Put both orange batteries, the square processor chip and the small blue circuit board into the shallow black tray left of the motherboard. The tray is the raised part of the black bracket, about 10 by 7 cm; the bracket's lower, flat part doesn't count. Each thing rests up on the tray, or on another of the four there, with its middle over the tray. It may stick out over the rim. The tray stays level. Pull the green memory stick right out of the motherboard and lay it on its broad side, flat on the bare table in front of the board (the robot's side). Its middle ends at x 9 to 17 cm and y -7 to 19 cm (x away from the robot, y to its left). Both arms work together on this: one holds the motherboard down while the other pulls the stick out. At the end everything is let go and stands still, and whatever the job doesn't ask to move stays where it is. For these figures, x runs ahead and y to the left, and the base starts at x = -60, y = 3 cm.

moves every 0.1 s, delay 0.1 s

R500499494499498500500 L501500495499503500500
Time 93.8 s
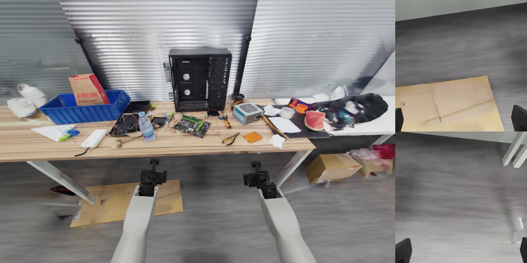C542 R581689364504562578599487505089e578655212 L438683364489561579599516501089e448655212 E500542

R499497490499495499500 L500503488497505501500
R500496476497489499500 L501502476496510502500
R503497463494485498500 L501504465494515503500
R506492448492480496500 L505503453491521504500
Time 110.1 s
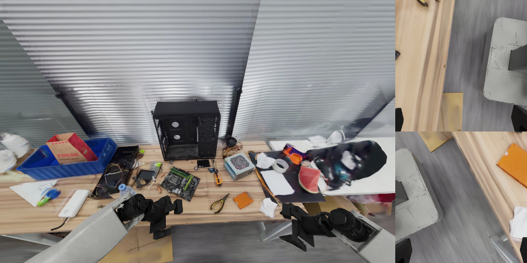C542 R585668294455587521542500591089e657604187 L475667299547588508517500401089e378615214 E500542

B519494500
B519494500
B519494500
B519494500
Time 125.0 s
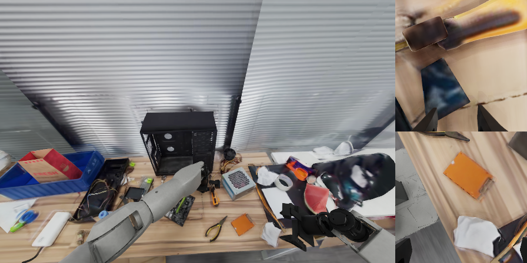C542 R583669293455587521542500591089e655606185 L506718353507600498481499402032e436636272 E500542

L502497499
L504490497499501499507
L501493504
L499494506
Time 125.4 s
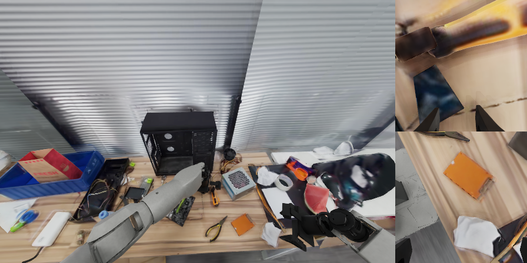C542 R583669293455587521542500591089e655606185 L507719350507600496481498402028e436637272 E500542

L500494506501500499507
L500494506
L500494505
L500494505501500500507
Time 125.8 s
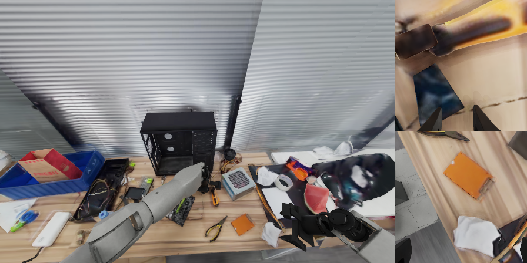C542 R583669293455587521542500591089e655606185 L507719350507600496481498402026e436637272 E500542

L500494505
L500495505
L500495504501499500507
L500495504
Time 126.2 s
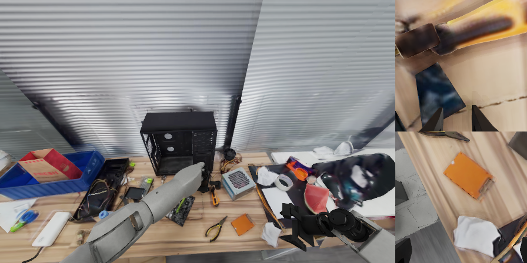C542 R583669293455587521542500591089e655606185 L507719351507600497481498402023e436637272 E500542

L500496503
L500496503500500500507
L500496503
L500496504
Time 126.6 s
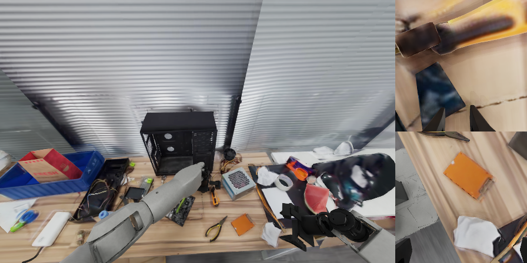C542 R583669293455587521542500591089e655606185 L507719351507600497481498402019e436637272 E500542

L501495504501500499507
L501495503
L500496503
L499497503500500500507
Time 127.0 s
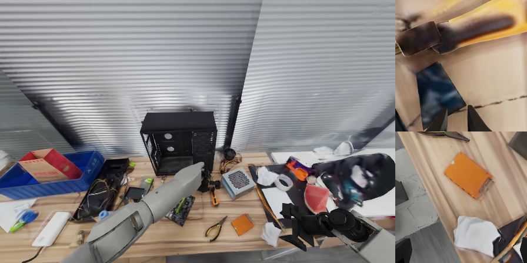C542 R583669293455587521542500591089e655606185 L507719351507600497481498402017e436637272 E500542

L500496503
L501496503
L501496503501500500507
L501495503
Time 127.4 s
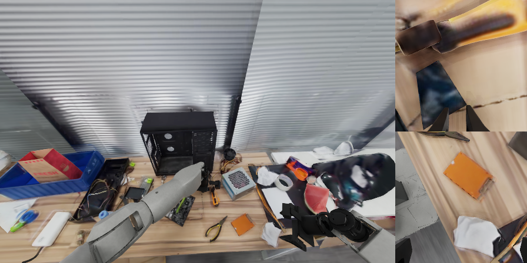C542 R583669293455587521542500591089e655606185 L507719351507600497481498402014e436637272 E500542

L501495503
L501496503501500499507
L500496503
L500497503
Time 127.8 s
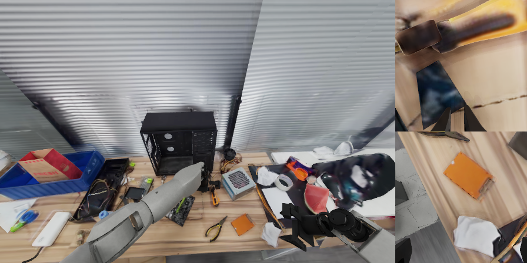C542 R583669293455587521542500591089e655606185 L507719351507600497481498402011e436637272 E500542

L499496503500500500507
L500496504
L501496503
L502496503501500500507
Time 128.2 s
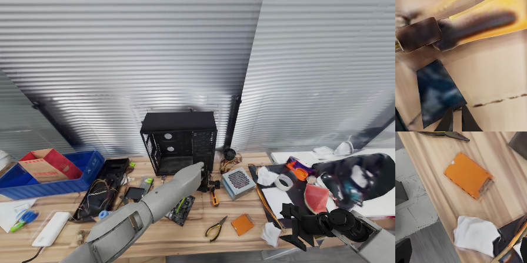C542 R583669293455587521542500591089e655606185 L507719351507600497481498402008e435637272 E500542

L502496503
L501496503
L501496502500500500507
L501496502
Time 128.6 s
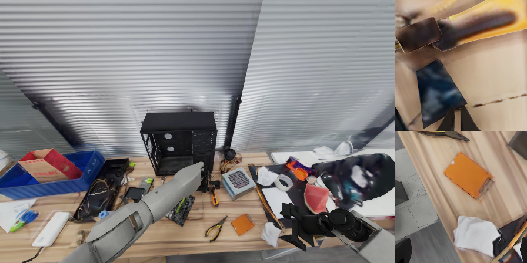C542 R583669293455587521542500591089e655606185 L507719351507600497481498402004e435637272 E500542

L501496503
L501496503501500499507
L501496503
L500497501
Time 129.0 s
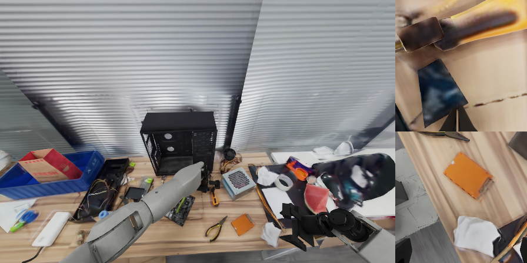C542 R583669293455587521542500591089e655606185 L507719351507600497481498402001e436636272 E500542

L500498501500500500507
L500498501
L500498501
L501498501
L501498501
L502499505500500500514
L504501509500500500509
L507501512500500500505
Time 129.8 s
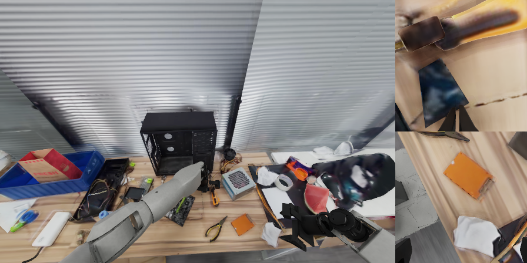C542 R583669293455587521542500591089e655606185 L506719352506600497481498402009e437636273 E500542

L509501513
L507502508
L504504503
L498505498
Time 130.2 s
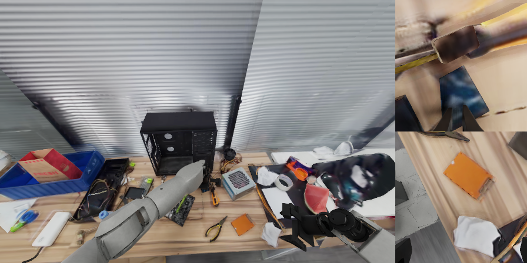C542 R583669293455587521542500591089e655606185 L509720356507600497481498402009e440636275 E500542

L494504496
L491502495
L486502495
L485502494
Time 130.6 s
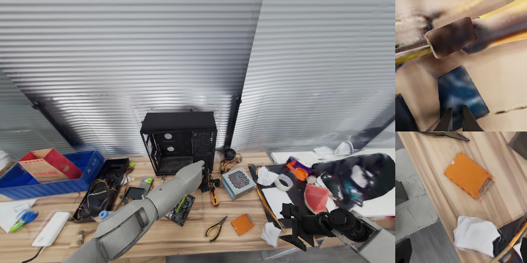C542 R583669293455587521542500591089e655606185 L506721355507600497481499402009e439636274 E500542

L486501494
L487501494
L488501494
L492501496
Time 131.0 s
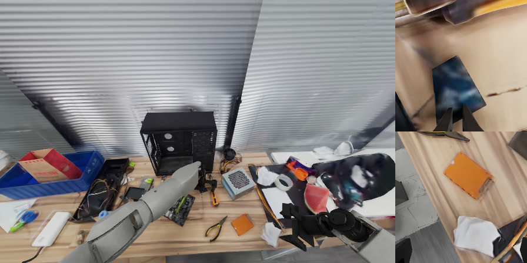C542 R583669293455587521542500591089e655606185 L502721354507600497481499402009e435636273 E500542

L496502497
hold
L501500498
L501500498
L501500498
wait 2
L500491501500500500540
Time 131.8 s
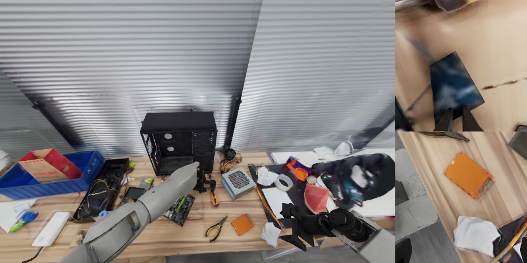C542 R583669293455587521542500591089e655606185 L501721354507600497481499402009e434636272 E500542

L500482505500500500540
L499479505501504500540
L499479506502509501526
L500478506502517501514
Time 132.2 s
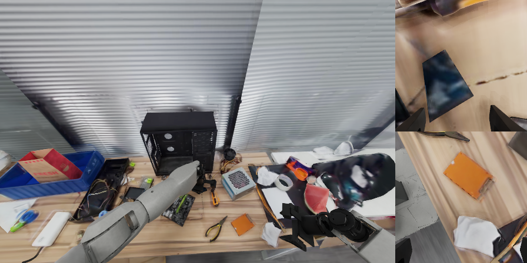C542 R583669293455587521542500591089e655606185 L501717353507600496476498403062e432635273 E500542

L501479505503523501505
L502478505503527502500
L501477505503529502500
L502480506504529502500
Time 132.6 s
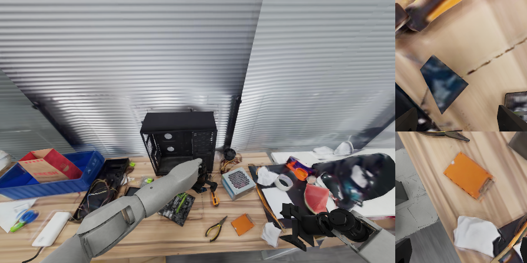C542 R583669293455587521542500591089e655606185 L503711352505600496446499416065e429631276 E500542

L503483507504529501500
L503491505503528502500
L503496504503527502500
L503498505503522501500
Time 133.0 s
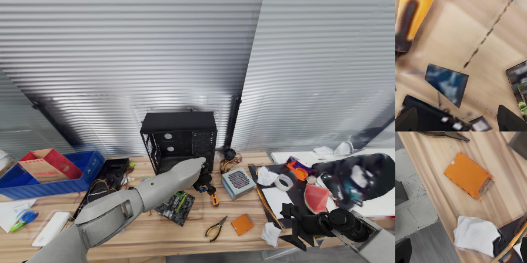C542 R583669293455587521542500591089e655606185 L504708352501600498414500449065e427626281 E500542

L502498505502517501500
L502507505502509501500
L502516505502503500500
L501519502
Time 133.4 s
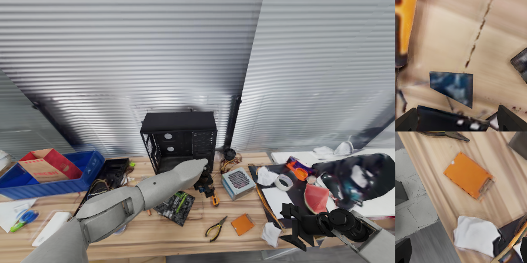C542 R583669293455587521542500591089e655606185 L505710353501600500407501463065e427625283 E500542

L501517499
L501509499
L501502501
L500498502
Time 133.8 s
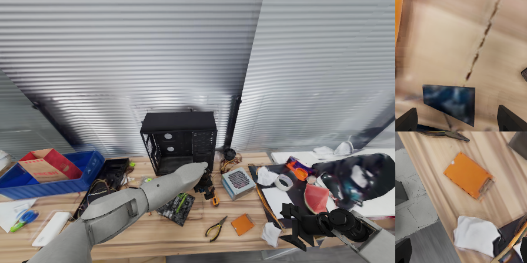C542 R583669293455587521542500591089e655606185 L505716352500600500407500462065e430627282 E500542

L501497503
L501497503
L500497503
L501496503
L501496504
L500497503
L501497503
L501497503
L501497503
L501496503
L501496503
L501497502
L500498502
L500498502
L501498501
L501497501
L501498501
L500498502
L500498502
L500498501
L501498501
L500498501
L503501504
L505503506500502500500
L507507506
L506508505
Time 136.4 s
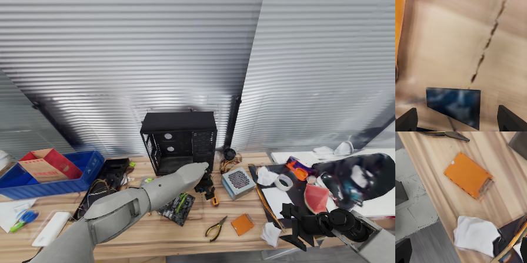C542 R583669293455587521542500591089e655606185 L507718353501600500407501464065e432627283 E500542

L502508502
L500507500
L498505498
L497505497
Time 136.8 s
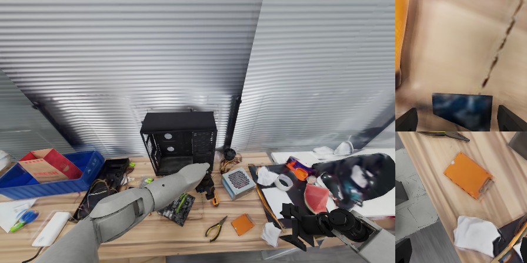C542 R583669293455587521542500591089e655606185 L507721354501600500407501464065e434628283 E500542

L498503497
L498502497
hold
hold
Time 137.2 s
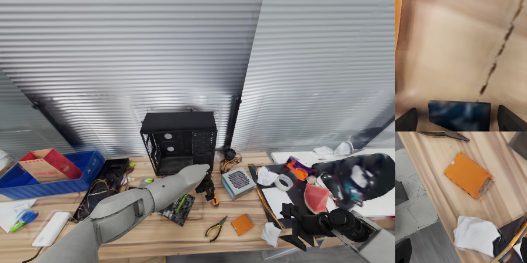C542 R583669293455587521542500591089e655606185 L507722353501600500406501465065e434628283 E500542

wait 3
L498501498
L496504496
L496504497
L497503497
L498502497
L499502497
L498502497
L498502497
L498502497
L498502497
L498502497
L498502497
L499502497
L499502498
L499502498
L499502498500500501495
L499502498500500501495
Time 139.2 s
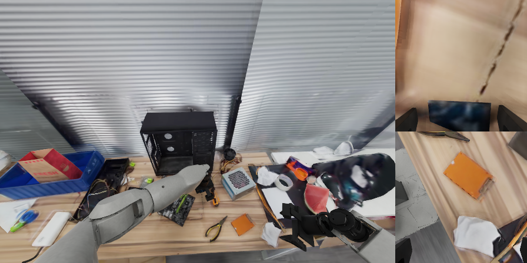C542 R583669293455587521542500591089e655606185 L507722353501600501406501465065e434628282 E500542

L499502497499500500494
L501501498500500500494
L501501498500500500495
L502501499500500499494
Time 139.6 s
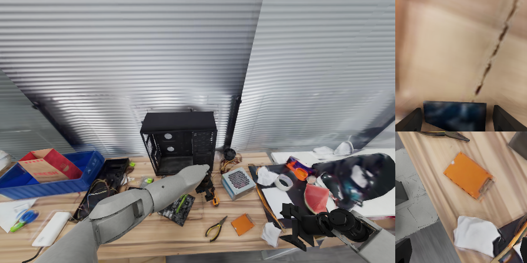C542 R583669293455587521542500591089e655606185 L506722353500600501406500465057e434628282 E500542

L502501499500500499494
L502501498500500499494
L502501498500500499494
L502501499500500499494
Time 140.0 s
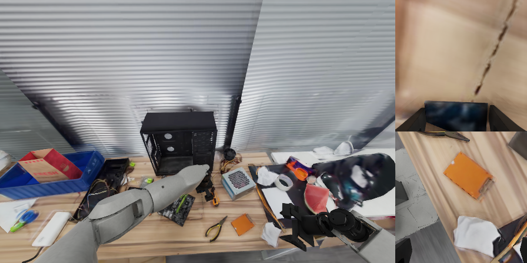C542 R583669293455587521542500591089e655606185 L506722353500600501406500465050e434628282 E500542

L502501499500500499494
L502501499500500499495
L503501499500500499495
L502501499500500500507
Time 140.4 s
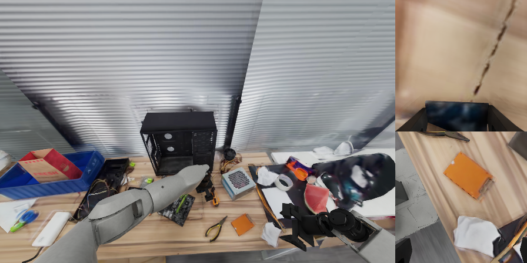C542 R583669293455587521542500591089e655606185 L506722353500600501406500465049e433628282 E500542

L502501499
L503501499
L502501499
L502501499
L501502499
L502501499
L501501499
L501492502
L500483504
L499473505
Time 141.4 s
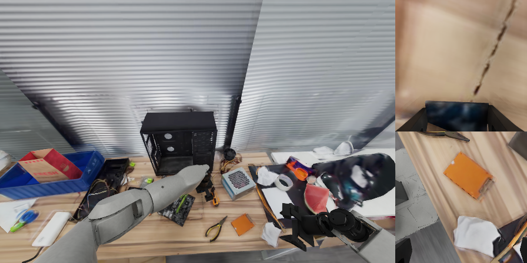C542 R583669293455587521542500591089e655606185 L505722352499600500406499465049e432628282 E500542

L496465507501498499500
L488457508502493498500
L479451510502489498500
L463457509502486500500
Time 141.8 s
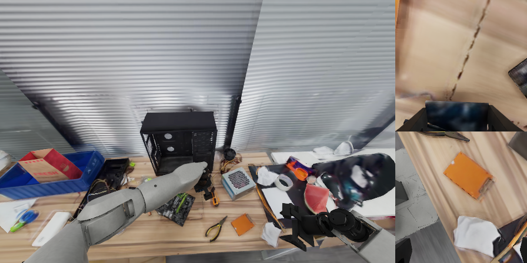C542 R583669293455587521542500591089e655606185 L503712351500600499409500459049e426626281 E500542

L454465507502485500500
L443479504501484500500
L435489501501483500500
L430496498500482500500
